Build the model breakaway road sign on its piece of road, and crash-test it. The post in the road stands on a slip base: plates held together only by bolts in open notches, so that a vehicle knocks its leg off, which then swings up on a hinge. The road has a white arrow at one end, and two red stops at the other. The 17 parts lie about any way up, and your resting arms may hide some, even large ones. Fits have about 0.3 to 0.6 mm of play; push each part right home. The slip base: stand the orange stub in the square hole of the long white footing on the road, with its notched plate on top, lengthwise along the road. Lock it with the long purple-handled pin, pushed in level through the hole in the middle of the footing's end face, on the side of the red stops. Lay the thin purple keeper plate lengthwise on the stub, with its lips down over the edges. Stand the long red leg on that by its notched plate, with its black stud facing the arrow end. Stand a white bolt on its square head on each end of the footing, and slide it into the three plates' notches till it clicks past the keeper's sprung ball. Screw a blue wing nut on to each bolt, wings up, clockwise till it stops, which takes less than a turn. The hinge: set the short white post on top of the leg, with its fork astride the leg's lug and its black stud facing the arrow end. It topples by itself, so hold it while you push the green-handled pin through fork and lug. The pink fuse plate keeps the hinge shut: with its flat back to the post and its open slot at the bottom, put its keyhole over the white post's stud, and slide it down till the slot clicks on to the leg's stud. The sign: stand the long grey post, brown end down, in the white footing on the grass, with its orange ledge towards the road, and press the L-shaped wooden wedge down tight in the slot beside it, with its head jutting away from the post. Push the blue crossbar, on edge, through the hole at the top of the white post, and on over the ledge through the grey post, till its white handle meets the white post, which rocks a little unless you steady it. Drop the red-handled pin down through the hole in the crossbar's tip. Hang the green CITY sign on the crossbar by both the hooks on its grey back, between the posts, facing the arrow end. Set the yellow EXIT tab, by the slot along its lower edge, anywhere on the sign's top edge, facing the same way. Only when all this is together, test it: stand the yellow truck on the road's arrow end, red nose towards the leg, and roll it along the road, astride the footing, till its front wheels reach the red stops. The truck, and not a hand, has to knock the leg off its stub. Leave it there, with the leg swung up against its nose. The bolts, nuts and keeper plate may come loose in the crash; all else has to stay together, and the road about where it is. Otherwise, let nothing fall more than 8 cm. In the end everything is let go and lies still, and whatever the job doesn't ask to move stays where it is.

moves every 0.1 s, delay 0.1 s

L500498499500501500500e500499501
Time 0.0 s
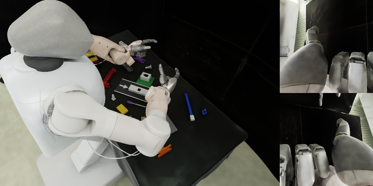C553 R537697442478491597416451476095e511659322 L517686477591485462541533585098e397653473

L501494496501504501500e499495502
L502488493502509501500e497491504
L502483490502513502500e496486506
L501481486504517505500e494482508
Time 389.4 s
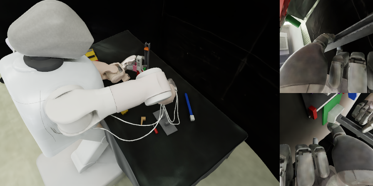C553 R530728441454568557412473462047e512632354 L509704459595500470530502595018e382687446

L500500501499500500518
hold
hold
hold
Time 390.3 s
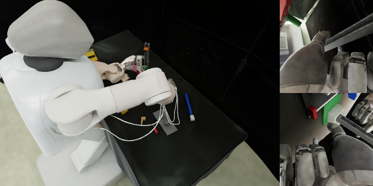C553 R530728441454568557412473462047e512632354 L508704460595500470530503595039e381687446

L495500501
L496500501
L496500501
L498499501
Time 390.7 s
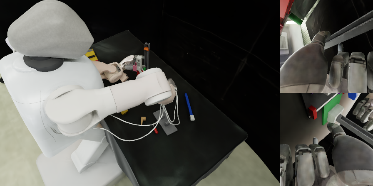C553 R530728441454568557412473462047e512632354 L506705460595500470530503595039e379687446

L498500501
L497500501e496503495
L496500501e496503495
L497500500
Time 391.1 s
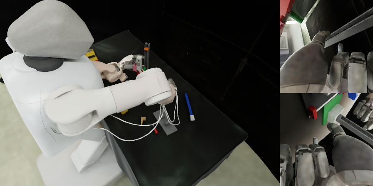C553 R530728441454568557412473462047e512632354 L505704461595500470530503595039e378687446

L497500501
L497500501
L496500501
L496500501
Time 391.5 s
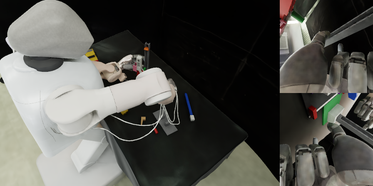C553 R530728441454568557412473462047e512632354 L504704461595500470530503595039e377687445

L496500501
L498499500
hold
hold
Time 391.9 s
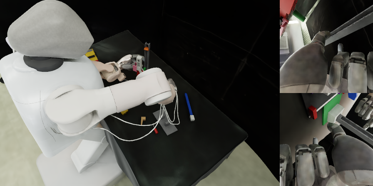C553 R530728441454568557412473462047e512632354 L502704461595500470530503595039e376687446

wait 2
R503500500500501501500e500499500
R509498497499505501500e501497498
R517495492499510502500e503494494
R528492487499515503500e504491491
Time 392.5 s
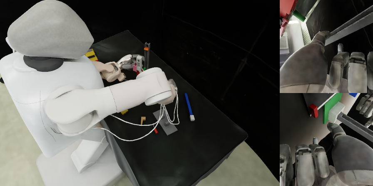C553 R533728440456568559410471467047e512631354 L502704461595500470530503595039e376687446

R534492481499519504500e505489489
R538491475499523505500e505487486
R541491468498526507500e506485483
R541491462498529508500e505484481
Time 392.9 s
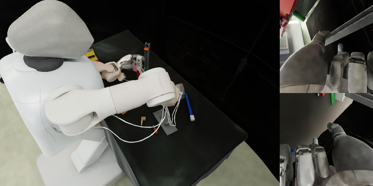C553 R548724431471566569407464496047e514626348 L502704461595500470530503595039e376687446

R539492455498532510500e505483479
R534493449497534513500e504482477
R526495445497535515500e503482476
R517498442498535516500e502483475
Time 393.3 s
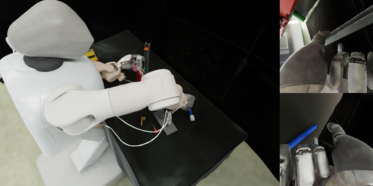C553 R563721411496566575424449541047e516619339 L502704461595500470530503595039e376687446

R507500442499534518500e501484474
R496502445499534520500e499485473
R486503449500533521500e498487474
R477503455501532523500e497488474
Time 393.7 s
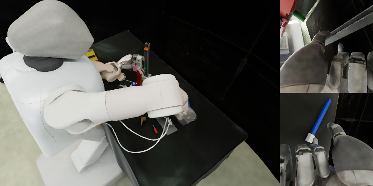C553 R564722386515570570472435571047e516612328 L502704461595500470530503595039e376687446

R469502462501530524500e497490474
R464500470502527523500e496491476
R461499478503524522500e495492478
R461497485503522521500e496495480
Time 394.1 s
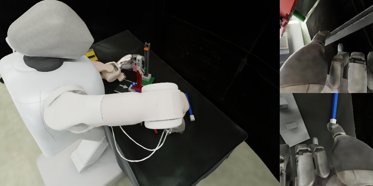C553 R550723371519575564528434569047e515608318 L502704461595500470530503595039e376687446

R463495490503519520500e496496482
R468495495503515517500e496497485
R474495498503512514500e497498488
R481495500502508510500e497499491
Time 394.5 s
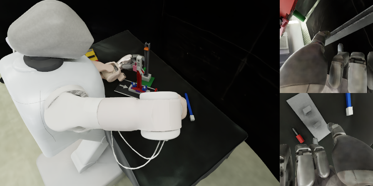C553 R535721367514577563562444555047e513606311 L502704461595500470530503595039e376687446

R489497500501505506500e498499494
R496499500e499499498
hold
hold
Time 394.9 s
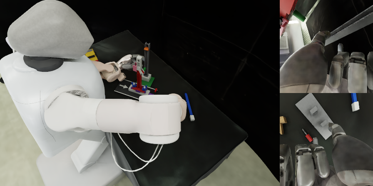C553 R531720366513577563569448550047e513606309 L502704461595500470530503595039e376687446

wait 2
R492503502501503504500e501504497
R473512505504512515500e503516493
R454518508506522527500e505528488
R448517510507528534500e503534484
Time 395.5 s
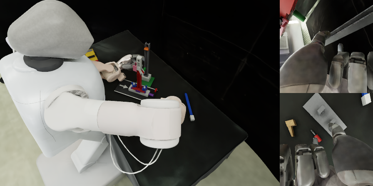C553 R523723368508576565583459538047e513611307 L502704461595500470530503595039e376687446

R453511511507530535500e501534482
R467505510505526529500e498528483
R482502505503517518500e498517489
R494500501501507507500e499506495
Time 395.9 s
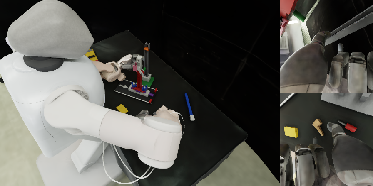C553 R506727373501572570600500499047e514623301 L502704461595500470530503595039e376687446

hold
hold
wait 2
R500504505500500500491
R500507510500500500491
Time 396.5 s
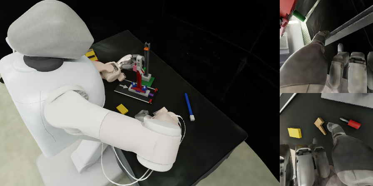C553 R505728373501571570600504495046e514624300 L502704461595500470530503595039e376687446

R500508512
R500506509
R499506509
R500508510
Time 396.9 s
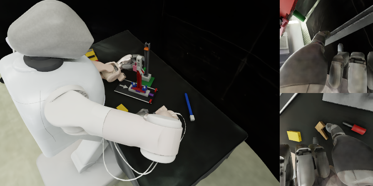C553 R505731377501572570600504495041e516626305 L502704461595500470530503595039e376687446

R500506508
R500505508
R500506508
R499504505e500508499
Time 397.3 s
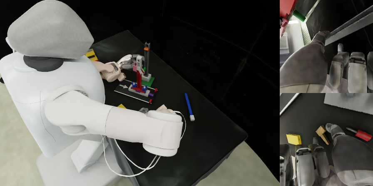C553 R505734381501572570600504495041e517628310 L502704461595500470530503595039e376687446

R499503504e499508497
R500505503
R500505503501499500494
R500504501501500500494
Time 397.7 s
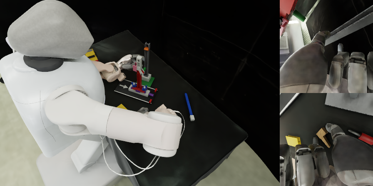C553 R505735382501571570600504495039e517630310 L502704461595500470530503595039e376687446

R500504500500500500484
R500503501500500500487
R500501501500500500485
R500500500500500500489
